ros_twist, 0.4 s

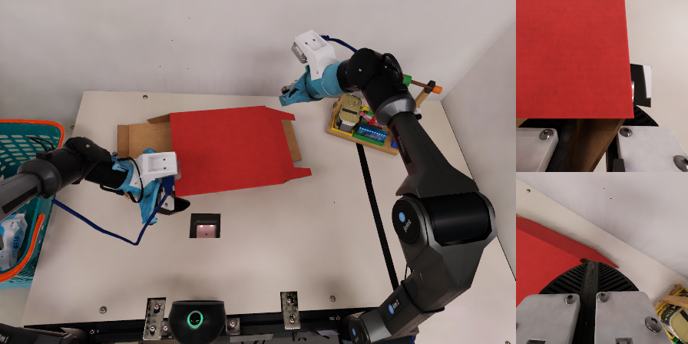R 498 -156 183, 53 35 -77, 56 -83 1, 0. L 293 86 51, 5 -64 -77, -99 -10 2, 24. Camera 2 -1 711, 47 -12 -88, -5 -99 10

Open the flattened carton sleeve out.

right_twist: {linear: {x: 0.000, y: 0.000, z: 0.000}, angular: {x: 0.00, y: 0.00, z: 0.00}}
right_gripper: {position: 0.000}
left_twist: {linear: {x: 0.035, y: 0.003, z: 0.015}, angular: {x: 0.00, y: 0.02, z: 0.00}}
left_gripper: {position: 0.003}
